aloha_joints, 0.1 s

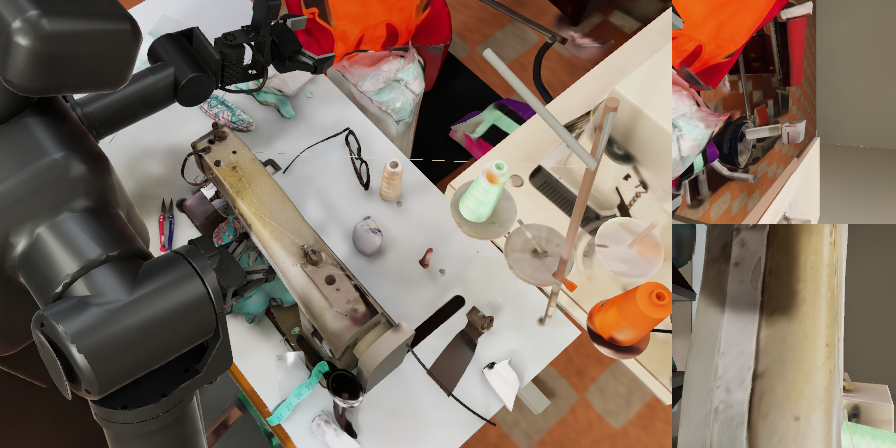R joints 20 -28 63 -101 -9 -17 -63, 220 -56 104, 95 0 -31, 0 -100 0, 53. L joints 0 9 -4 -89 9 12 -5, 569 225 150, 95 -16 -26, -16 -99 3, 107. Camera 48 -454 1085, 27 33 -90, 78 -63 0
[-0.005, 0.164, -0.076, -1.549, 0.159, 0.210, -0.083, 1.00, 0.353, -0.497, 1.101, -1.765, -0.162, -0.291, -1.102, 0.49]

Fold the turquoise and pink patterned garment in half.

[-0.005, 0.164, -0.076, -1.549, 0.159, 0.210, -0.083, 1.00, 0.415, -0.536, 1.129, -1.798, -0.111, -0.318, -1.145, 0.39]
